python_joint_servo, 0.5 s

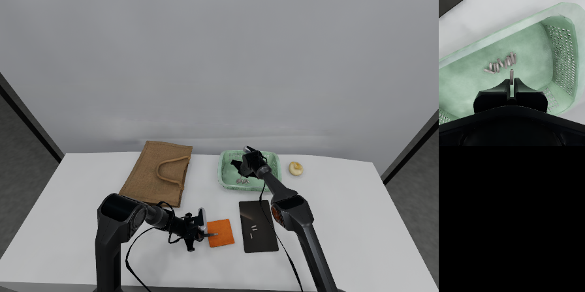R joints 17 153 -134 -1 52 48, 560 -83 85, 34 12 -93, 39 88 26, 4. L joints -21 121 -42 85 -24 -28, 279 95 41, 13 -51 -85, 98 19 3, 12. Camera -89 -12 989, 67 4 -74, 4 -100 -2
right.servo_j([0.298, 2.677, -2.332, -0.011, 0.913, 0.834])
right.gripper.move(0.004)
left.servo_j([-0.361, 2.114, -0.736, 1.477, -0.427, -0.497])
left.gripper.move(0.012)

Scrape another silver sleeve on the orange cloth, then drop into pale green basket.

right.servo_j([0.282, 2.769, -2.405, -0.004, 0.885, 0.799])
right.gripper.move(0.000)
left.servo_j([-0.355, 2.116, -0.732, 1.457, -0.451, -0.467])
left.gripper.move(0.000)
